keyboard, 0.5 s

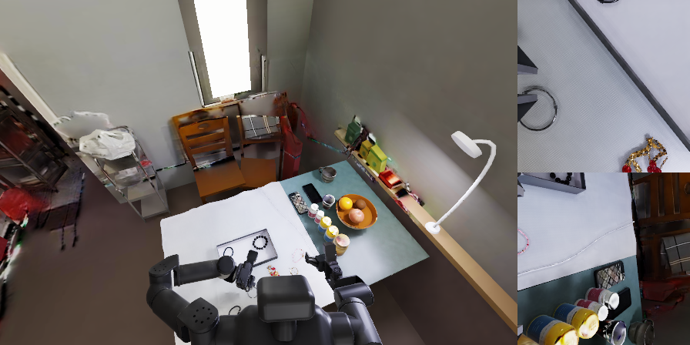R 256 1113 437, -17 57 80, 98 3 18, 107. L -88 1260 315, 0 100 1, 95 0 -32, 20. Camera 1316, -2 77 64, 100 2 0

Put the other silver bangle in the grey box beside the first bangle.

L> d1 f6 s6 z2
